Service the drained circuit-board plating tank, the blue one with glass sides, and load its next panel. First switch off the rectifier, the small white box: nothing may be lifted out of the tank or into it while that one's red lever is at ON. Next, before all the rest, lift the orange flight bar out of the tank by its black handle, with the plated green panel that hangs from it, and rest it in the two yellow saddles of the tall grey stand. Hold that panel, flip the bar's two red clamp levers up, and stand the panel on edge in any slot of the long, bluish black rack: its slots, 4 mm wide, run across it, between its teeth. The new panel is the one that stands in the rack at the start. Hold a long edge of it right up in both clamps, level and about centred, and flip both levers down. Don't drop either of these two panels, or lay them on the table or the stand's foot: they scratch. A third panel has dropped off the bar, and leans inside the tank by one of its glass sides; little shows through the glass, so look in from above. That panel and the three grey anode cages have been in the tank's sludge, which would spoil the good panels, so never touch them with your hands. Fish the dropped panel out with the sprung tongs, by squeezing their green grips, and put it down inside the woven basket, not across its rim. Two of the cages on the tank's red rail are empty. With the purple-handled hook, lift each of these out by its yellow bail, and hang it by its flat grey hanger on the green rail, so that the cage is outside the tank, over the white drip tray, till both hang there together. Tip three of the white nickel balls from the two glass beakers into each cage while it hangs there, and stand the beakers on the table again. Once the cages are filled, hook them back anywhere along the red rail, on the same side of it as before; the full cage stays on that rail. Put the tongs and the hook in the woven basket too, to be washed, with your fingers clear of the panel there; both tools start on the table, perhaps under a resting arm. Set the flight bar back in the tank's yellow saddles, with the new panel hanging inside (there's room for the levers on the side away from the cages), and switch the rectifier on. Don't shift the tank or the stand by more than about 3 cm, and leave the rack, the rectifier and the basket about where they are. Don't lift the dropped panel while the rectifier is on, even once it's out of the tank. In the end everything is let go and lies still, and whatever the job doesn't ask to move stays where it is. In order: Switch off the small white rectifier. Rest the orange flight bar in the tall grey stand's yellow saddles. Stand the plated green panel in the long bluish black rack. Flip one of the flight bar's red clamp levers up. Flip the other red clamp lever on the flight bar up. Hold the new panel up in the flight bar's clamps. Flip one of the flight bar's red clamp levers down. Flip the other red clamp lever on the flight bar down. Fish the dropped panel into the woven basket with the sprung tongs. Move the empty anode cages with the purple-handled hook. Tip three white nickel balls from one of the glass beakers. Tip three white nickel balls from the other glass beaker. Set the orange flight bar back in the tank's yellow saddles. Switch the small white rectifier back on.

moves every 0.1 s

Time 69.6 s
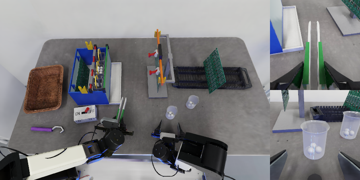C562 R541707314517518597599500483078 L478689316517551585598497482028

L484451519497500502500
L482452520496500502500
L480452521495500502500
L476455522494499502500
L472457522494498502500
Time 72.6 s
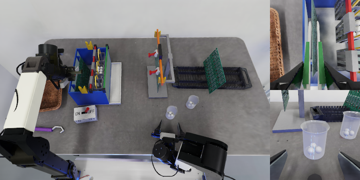C562 R541707314517518597599500483078 L423664354499589545600500503028

L498500503
L499497503
L499496503
L499496503
L499496502
L499496502
L498497502
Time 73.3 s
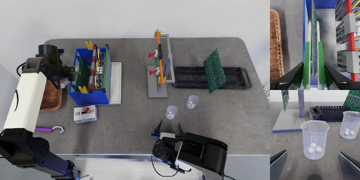C562 R541707314517518597599500483078 L422664354499588547600500503028

L499498501
hold
hold
L498507500
L497515499502499501500
L497513499
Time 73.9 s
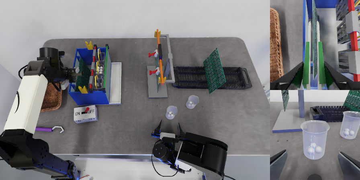C562 R541707314517518597599500483078 L422667354498588548600500503028

L499511501
L500511501
L500513500
L500508500
L501506501
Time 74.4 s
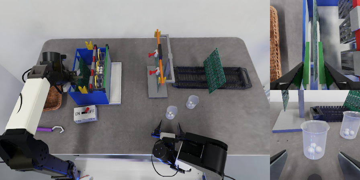C562 R541707314517518597599500483078 L422671354498587548600500504028

L501506500
L501508500
L502509500
L502509500
L501505500500499500471
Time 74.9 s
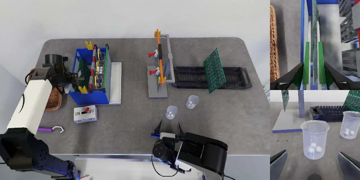C562 R541707314517518597599500483078 L422675355498587549600500503026

L501502500500499500471
L499501499500499500477
L500501499500499500477
L500501499500499500477
hold
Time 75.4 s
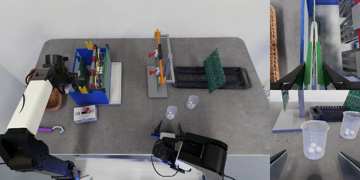C562 R541707314517518597599500483078 L422675355498587549600501504023

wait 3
L501499499
L501497500
L502495500
L502492500
L502489501
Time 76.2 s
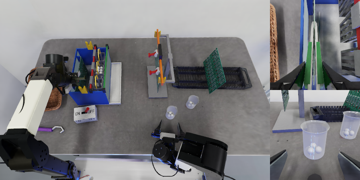C562 R541707314517518597599500483078 L423674354497588548600501505023

L502486502
L504476502
L507466501
L508455501
L508451499
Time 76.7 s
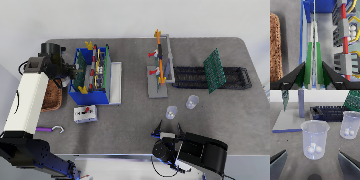C562 R541707314517518597599500483078 L425658355497587550600501504023

L504450496504500500490
L501451492507500500490
L496449491512500501490
L494446491516500501490
L496465495511500501490
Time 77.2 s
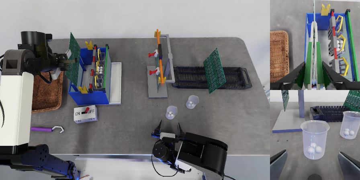C562 R541707314517518597599500483078 L425635352496578563600500506023

L499485499505501501490
L500499502
L500499502
L500498502
L500497502
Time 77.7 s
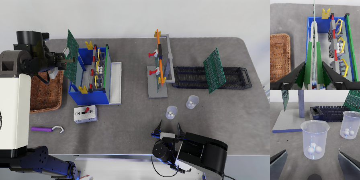C562 R541707314517518597599500483078 L425633352496577564600501505023

L500497502
L500498502
L501498501
hold
hold
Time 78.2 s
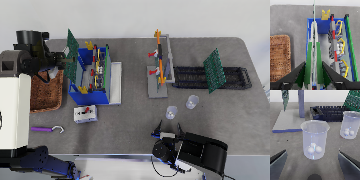C562 R541707314517518597599500483078 L425633352496576565600501505023

hold
L485498497498498506490
L469497493496496512490
L468500492495495513490
L468509491493495513490
L468515492493496513490
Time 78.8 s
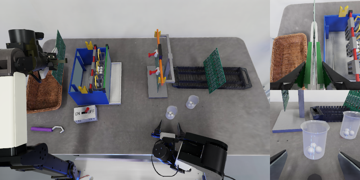C562 R541707314517518597599500483078 L415632351483577562598515509023

L468517492493496513490
L467518493494495513490
L468520494494495513490
L467523495493495513490
L478514497496497509490
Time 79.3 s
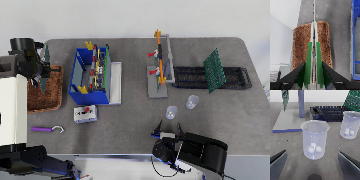C562 R541707314517518597599500483078 L398643348463578551592536513023

L480515497496497508490
L477520496495496509490
L472528494494495511490
L479519495496496508490
L483519497497497507490
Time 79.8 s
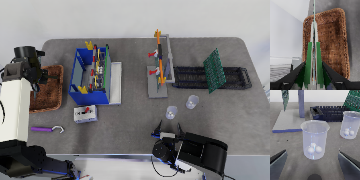C562 R541707314517518597599500483078 L389653346451576544587548514023

L484526498498498506490
L483534497496497506490
L487531497498498505490
L492526499500498504490
L495521499
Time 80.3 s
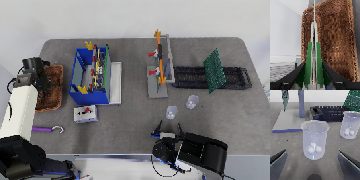C562 R541707314517518597599500483078 L385667346447574541584553513023

L496511499
L496509499
L496510498
L496512497
L497510497
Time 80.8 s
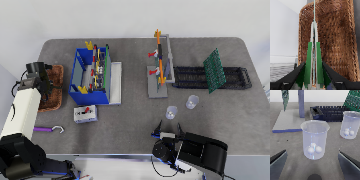C562 R541707314517518597599500483078 L384673346447574541584553514023

L497508498
L497508498
L497509498
L497509498
L498507498
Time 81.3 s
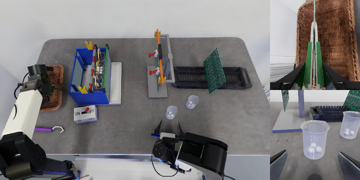C562 R541707314517518597599500483078 L384676346446573542584553514023

L498504498
L498502498
L498502497
L498502497
L498502497
L498502498
L499502498
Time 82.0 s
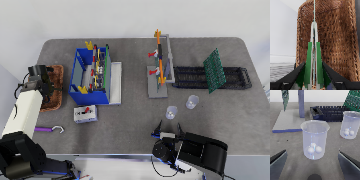C562 R541707314517518597599500483078 L383676345446573541583554514023

hold
hold
hold
hold
L500500500500500500514
hold
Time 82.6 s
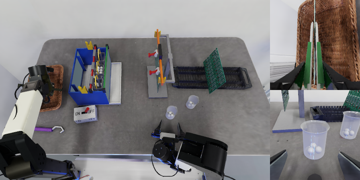C562 R541707314517518597599500483078 L383677345445573541583554515025

hold
L501500500500500499492
L501500500500501499491
L501500500500501499493
hold
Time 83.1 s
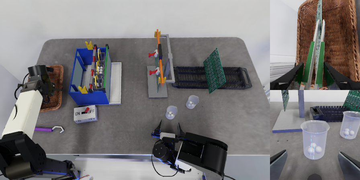C562 R541707314517518597599500483078 L383676345446573541583554515029

hold
hold
hold
hold
L508505502500500497500
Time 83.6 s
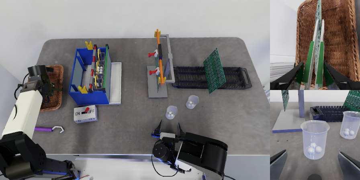C562 R541707314517518597599500483078 L383677345446574541584553514029

L517509504500500494500
L521513504501500490500
L519514504502500489500
L512509503502499492500
L510510502502499491500
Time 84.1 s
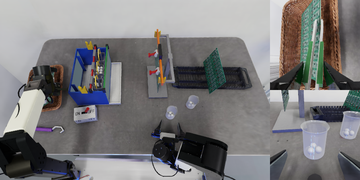C562 R541707314517518597599500483078 L391681347456579542590542515029

L510511501502499489500
L509511501502500489500
L509507501500500493500
L510504501500500497500
L510501501
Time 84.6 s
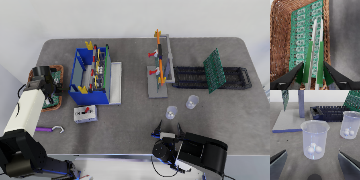C562 R541707314517518597599500483078 L394683347464583544593532516029

L509499502
L508499501
L505499501
L502499501
hold
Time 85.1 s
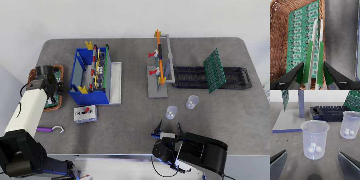C562 R541707314517518597599500483078 L396683347464583544593532516029

hold
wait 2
L490499504506500496500
L479498509513501492500
L471499512518502490500
L472499515519504490500
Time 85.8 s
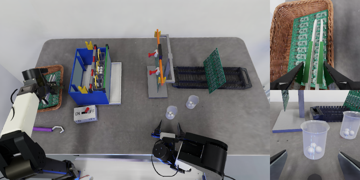C562 R541707314517518597599500483078 L389683349470579553595522521029

L474501516519505490500
L473502516519505491500
L473506516518505490500
L472508516518505490500
L475515514518504491500
